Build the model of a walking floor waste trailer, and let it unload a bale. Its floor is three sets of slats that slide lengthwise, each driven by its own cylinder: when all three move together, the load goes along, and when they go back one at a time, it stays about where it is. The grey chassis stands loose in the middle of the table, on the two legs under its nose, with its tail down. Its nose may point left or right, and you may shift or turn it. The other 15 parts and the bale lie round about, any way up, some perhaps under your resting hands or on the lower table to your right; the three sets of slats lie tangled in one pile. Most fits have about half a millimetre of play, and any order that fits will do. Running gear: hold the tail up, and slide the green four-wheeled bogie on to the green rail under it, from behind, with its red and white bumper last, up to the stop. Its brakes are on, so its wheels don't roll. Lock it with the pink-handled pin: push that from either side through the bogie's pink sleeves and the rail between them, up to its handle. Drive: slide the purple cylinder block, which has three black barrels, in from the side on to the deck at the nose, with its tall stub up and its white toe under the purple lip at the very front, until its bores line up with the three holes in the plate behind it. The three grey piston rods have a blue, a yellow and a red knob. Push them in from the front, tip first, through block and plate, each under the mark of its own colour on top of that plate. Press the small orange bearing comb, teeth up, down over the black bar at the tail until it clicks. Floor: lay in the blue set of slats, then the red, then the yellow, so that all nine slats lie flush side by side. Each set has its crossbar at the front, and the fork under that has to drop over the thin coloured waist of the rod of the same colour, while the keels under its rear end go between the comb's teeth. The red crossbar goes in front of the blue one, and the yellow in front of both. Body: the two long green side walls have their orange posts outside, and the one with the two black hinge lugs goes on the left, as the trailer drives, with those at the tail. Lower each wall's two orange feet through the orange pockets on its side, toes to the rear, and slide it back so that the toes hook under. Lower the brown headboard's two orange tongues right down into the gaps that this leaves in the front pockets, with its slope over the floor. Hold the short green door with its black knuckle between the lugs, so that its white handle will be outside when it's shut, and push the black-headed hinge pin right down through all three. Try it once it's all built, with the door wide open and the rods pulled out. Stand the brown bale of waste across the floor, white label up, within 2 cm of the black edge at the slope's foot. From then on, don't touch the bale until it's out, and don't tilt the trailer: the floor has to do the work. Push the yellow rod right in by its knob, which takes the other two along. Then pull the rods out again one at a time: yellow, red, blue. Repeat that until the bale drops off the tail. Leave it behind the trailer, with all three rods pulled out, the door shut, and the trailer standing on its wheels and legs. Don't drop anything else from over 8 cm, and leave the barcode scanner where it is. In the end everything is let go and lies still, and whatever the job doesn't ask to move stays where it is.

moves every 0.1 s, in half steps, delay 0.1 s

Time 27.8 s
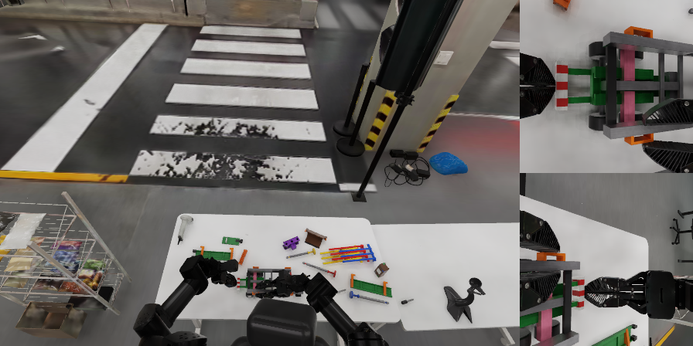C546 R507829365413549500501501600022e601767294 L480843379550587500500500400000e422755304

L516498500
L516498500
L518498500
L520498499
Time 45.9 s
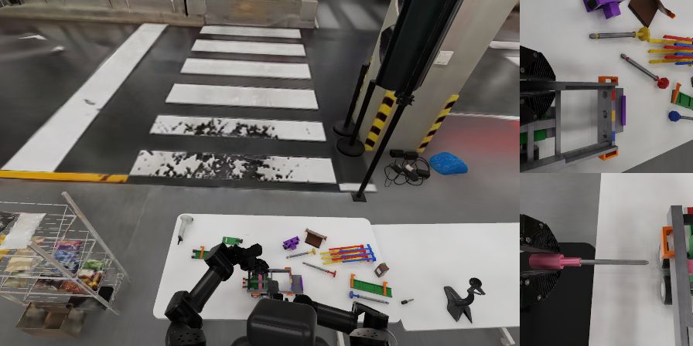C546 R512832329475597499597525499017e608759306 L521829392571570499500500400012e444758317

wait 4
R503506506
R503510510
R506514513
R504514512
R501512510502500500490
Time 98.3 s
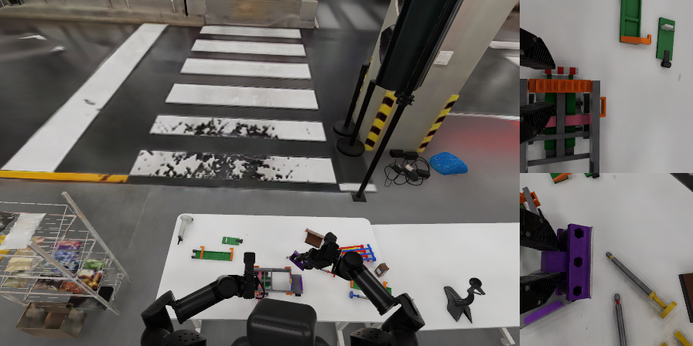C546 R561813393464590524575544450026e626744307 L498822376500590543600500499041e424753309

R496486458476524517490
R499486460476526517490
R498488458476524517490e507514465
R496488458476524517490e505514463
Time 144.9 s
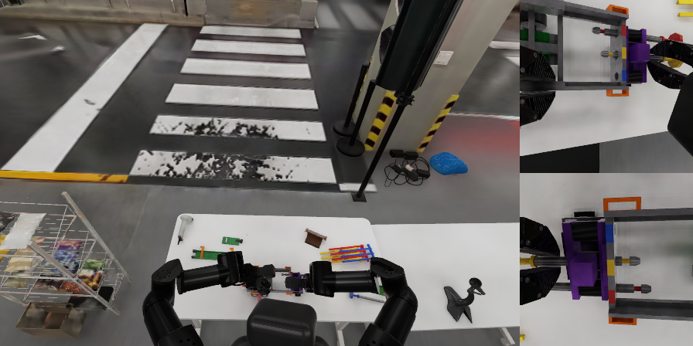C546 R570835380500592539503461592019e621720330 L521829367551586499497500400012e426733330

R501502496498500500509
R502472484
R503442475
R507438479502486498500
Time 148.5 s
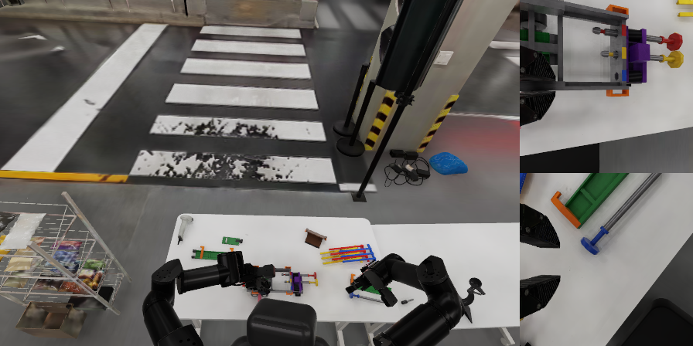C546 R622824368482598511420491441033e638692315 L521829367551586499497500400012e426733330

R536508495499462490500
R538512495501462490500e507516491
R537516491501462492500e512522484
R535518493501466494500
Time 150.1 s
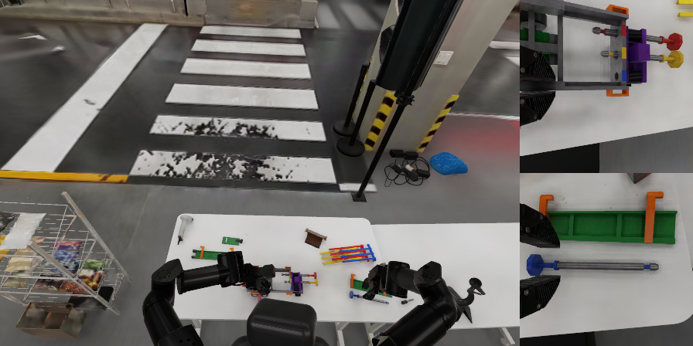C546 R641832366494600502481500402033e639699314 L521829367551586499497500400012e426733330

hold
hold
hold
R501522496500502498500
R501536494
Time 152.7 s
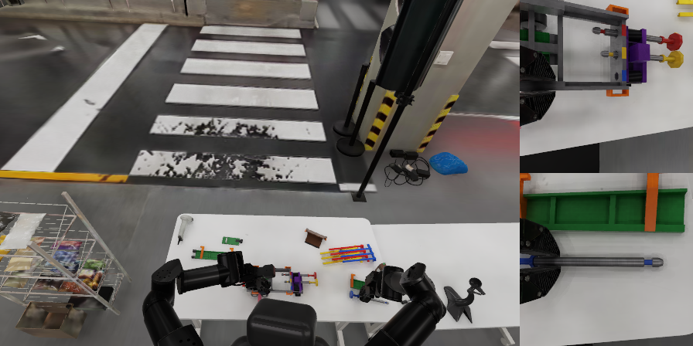C546 R641845365494600501480500402011e635709318 L521829367551586499497500400012e426733330

R500500500500500500491
R500500500500500500491
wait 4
R500472500
R498444500500504500490
R492440503501518506491
R482452502502530514491
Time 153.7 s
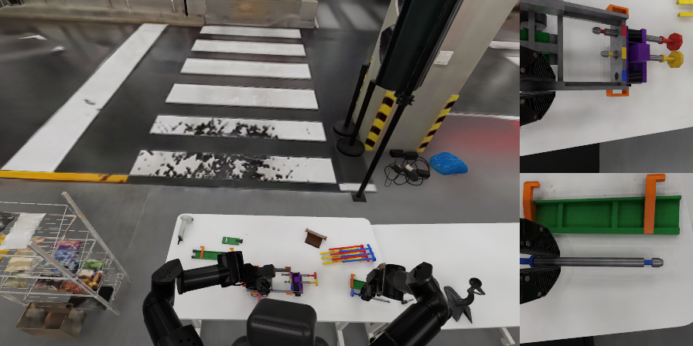C546 R641839365494600502477500403011e637704316 L521829367551586499497500400012e426733330

R482468500500536516491
R480474503500536516490
R478478505502536516490
R480478503502536516490
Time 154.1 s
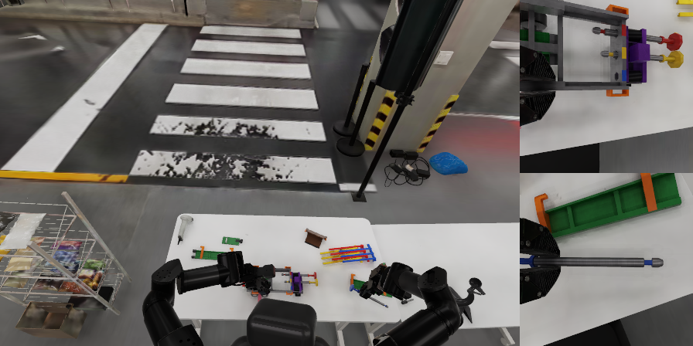C546 R637832365484599505454497411011e641701311 L521829367551586499497500400012e426733330

R480480505502536516490
R481482507502538516490
R480484505500538516490
R480486503500536516490
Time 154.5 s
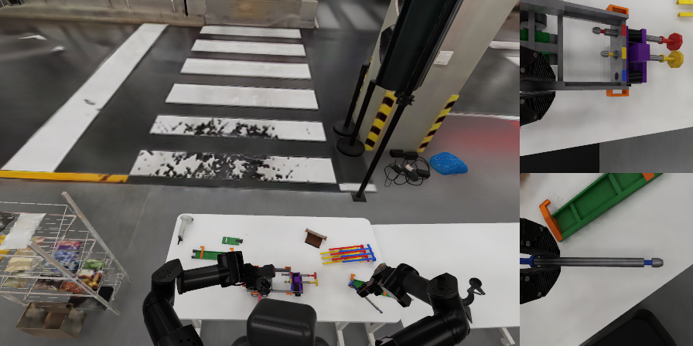C546 R633829366475596511433491426011e643701305 L521829367551586499497500400012e426733330

R480488505502536514490
R482490502502536514490
R480492503500536516490
R480494503500536516490
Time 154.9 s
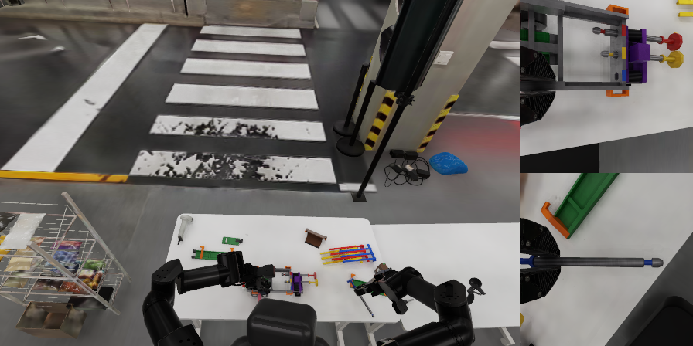C546 R629827367469593519417483446011e645702301 L521829367551586499497500400012e426733330

R482496500500536516490e512514468
R482496498500536516490e511514464
R482494500500538516490
R480494501500536516490
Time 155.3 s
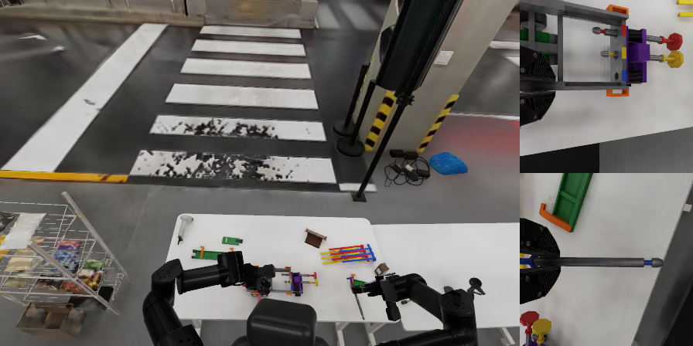C546 R625826367465589528408474470011e647704295 L521829367551586499497500400012e426733330

R480494499502536516490
R480494499502536516490
R480496499500536516490
R482494500500536516490
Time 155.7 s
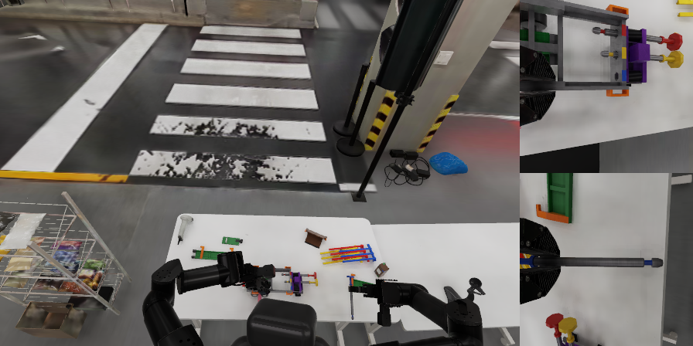C546 R621824368464585539407463494011e649705290 L521829367551586499497500400012e426733330

R482494498500536516490
R482496498500536516490
R480496499500536516490
R479498495500536516490
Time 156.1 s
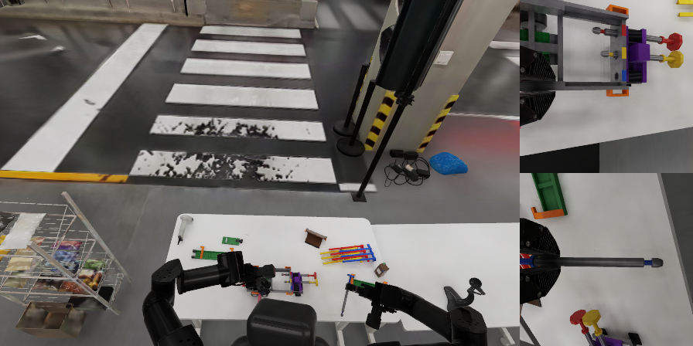C546 R618823369466580549413453517011e649706285 L521829367551586499497500400012e426733330

R479498493498536516490
R479498493498536516490
R479498497500536516490
R479498493500536516490
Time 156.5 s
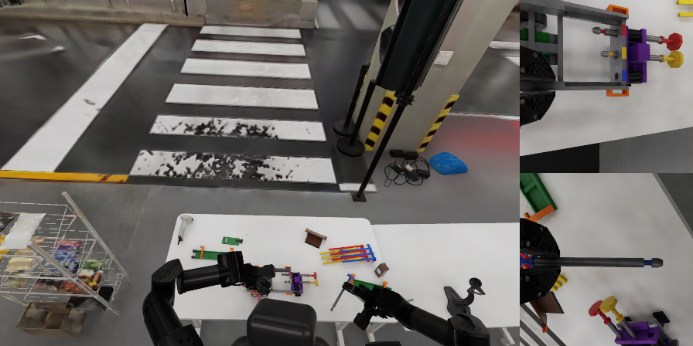C546 R614821370472577558427444539011e650706282 L521829367551586499497500400012e426733330

R481500493498536516490
R479502493498536516490
R477504495500534514490
R473504494500534516490
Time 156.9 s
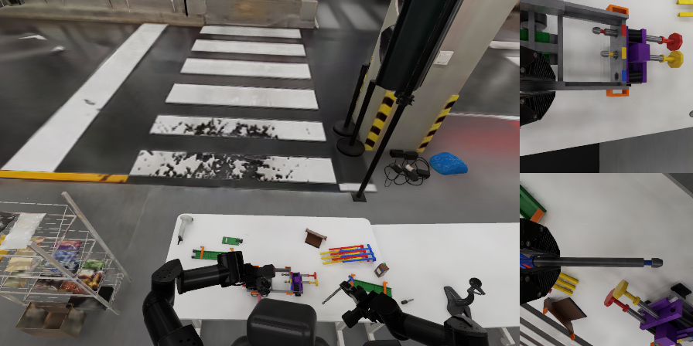C546 R611821370480574565446437556011e650707282 L521829367551586499497500400012e426733330

R475508493498534516490
R475510495498534516490
R475510497500534516490
R476508499502534516490e488526532
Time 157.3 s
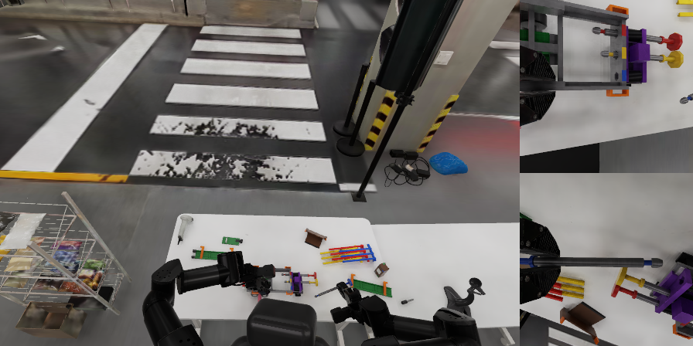C546 R607822370489572569470432567011e648709288 L521829367551586499497500400012e426733330

R476510499500534514490e486530530
R474510500500536516490
R472522504502526512490
R478534503501516508490
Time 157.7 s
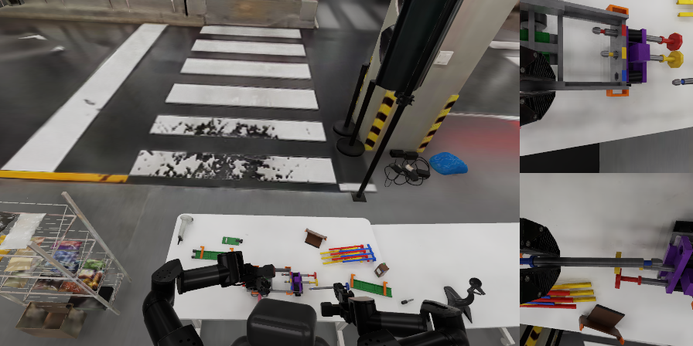C546 R603825370499571571495429571011e646714295 L521829367551586499497500400012e426733330

R490534501499512504490
R496528501500506502490
R496522503
R500522498
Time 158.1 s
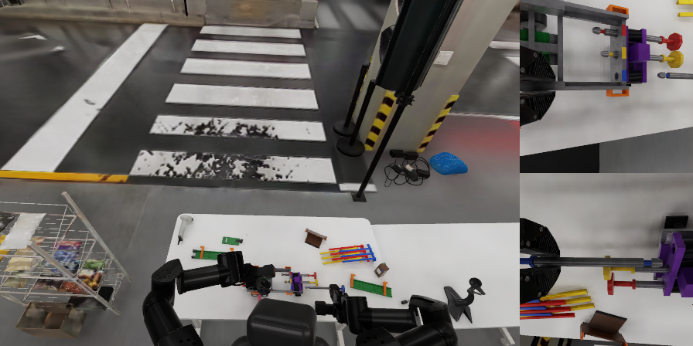C546 R601831371502571571502429571011e642720301 L521829367551586499497500400012e426733330

R500518500
R498516500
R500514500
R498514500
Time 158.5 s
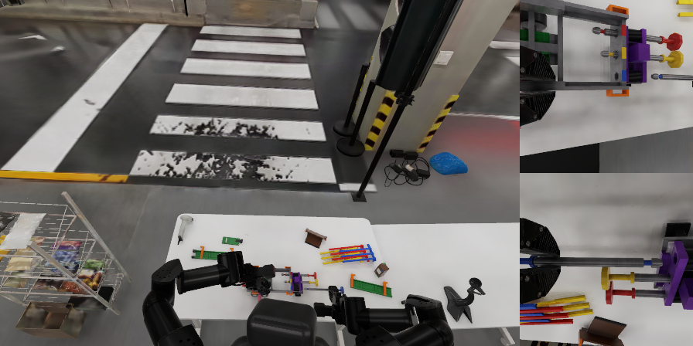C546 R600834370502571571502429571011e641722302 L521829367551586499497500400012e426733330

R500512500
R500506500
hold
hold
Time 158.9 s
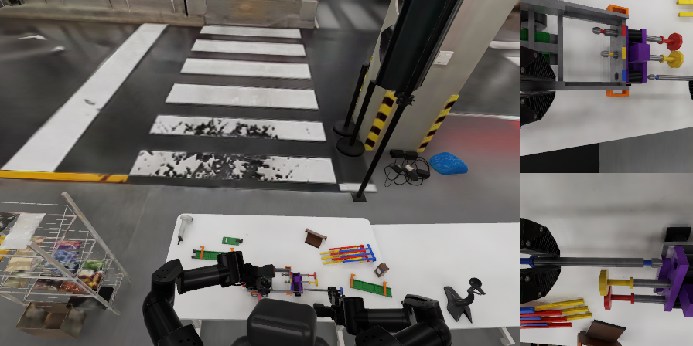C546 R600836370502571571502429571011e640723303 L521829367551586499497500400012e426733330

hold
R494498501
R488498502
R484498502
R484498500
R486498500
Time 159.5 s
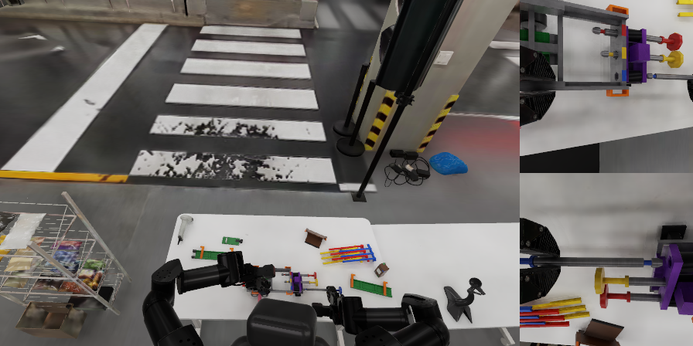C546 R598836371502571571502429570011e640724304 L521829367551586499497500400012e426733330

R486500500
R486500500
R484500498
R484500498
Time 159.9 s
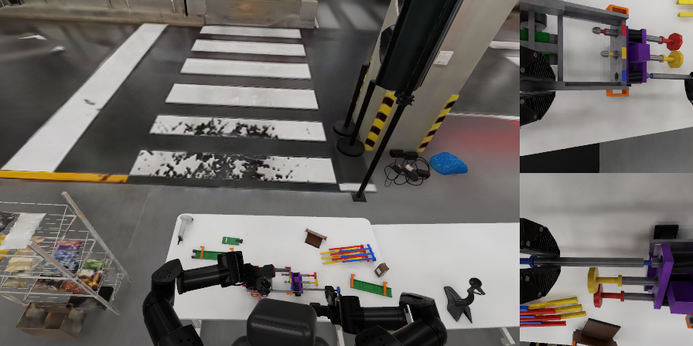C546 R596836371502571571502429571011e639725305 L521829367551586499497500400012e426733330

R484500500
R482498500
R484498500
R490498501
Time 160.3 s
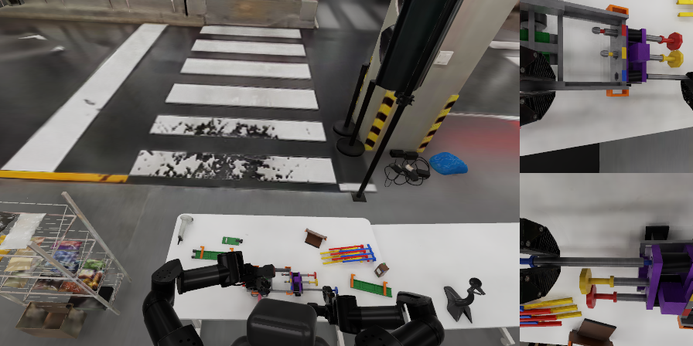C546 R593836371502571571502429571011e638726306 L521829367551586499497500400012e426733330

R494498501
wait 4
R482500500
R466500501
R456500502
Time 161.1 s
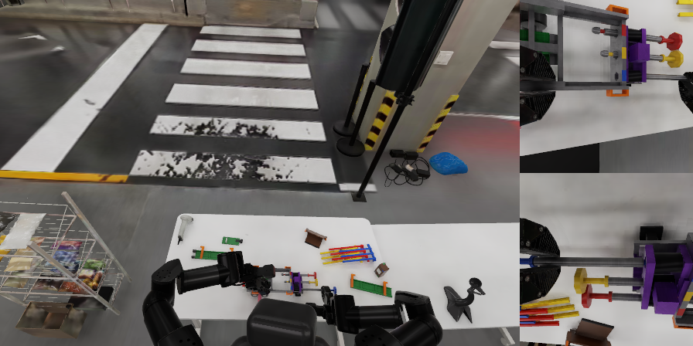C546 R591836371502571571502429571011e636727307 L521829367551586499497500400012e426733330

R458498502
R458498502
R458500502
R458500502
